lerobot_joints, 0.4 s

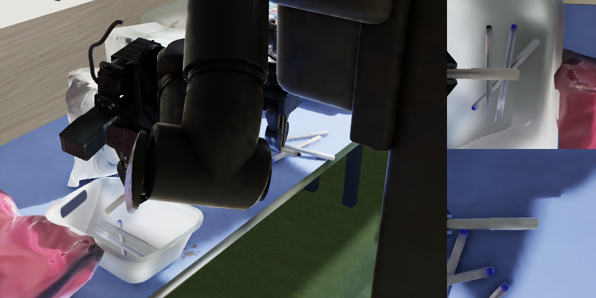R joints 8 -40 40 -122 -106 48 -80, 156 -120 50, 1 7 -100, 13 -99 -6, 7. L joints 34 40 -24 -144 106 -50 85, 187 222 123, 10 -8 -99, 99 9 10, 8. Camera -499 881 724, 53 -68 -50, -79 -62 0
{"right_j1.pos": 8.1, "right_j2.pos": -39.7, "right_j3.pos": 39.9, "right_j4.pos": -121.5, "right_j5.pos": -106.3, "right_j6.pos": 48.5, "right_j7.pos": -79.7, "right_grip.pos": 7, "left_j1.pos": 34.3, "left_j2.pos": 39.8, "left_j3.pos": -24.1, "left_j4.pos": -144.3, "left_j5.pos": 106.2, "left_j6.pos": -49.9, "left_j7.pos": 84.9, "left_grip.pos": 7}

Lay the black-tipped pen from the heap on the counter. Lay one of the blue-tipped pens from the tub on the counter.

{"right_j1.pos": 7.5, "right_j2.pos": -30.3, "right_j3.pos": 43.0, "right_j4.pos": -117.0, "right_j5.pos": -103.2, "right_j6.pos": 43.3, "right_j7.pos": -84.3, "right_grip.pos": 0, "left_j1.pos": 34.3, "left_j2.pos": 39.8, "left_j3.pos": -24.1, "left_j4.pos": -144.3, "left_j5.pos": 106.2, "left_j6.pos": -49.9, "left_j7.pos": 84.9, "left_grip.pos": 0}
